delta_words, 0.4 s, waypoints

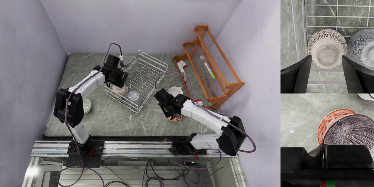R 208 847 379, 5 91 42, 88 -24 42, 3. L -102 818 569, 30 82 48, 85 0 -53, 61. Camera 957, 4 86 52, 100 -4 0

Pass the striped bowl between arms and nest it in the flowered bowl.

R left 5 down 21 near 1 tipnear 1 tipleft 1 close 3 L down 24 near 1 tipnear 3 tipleft 1 close 1
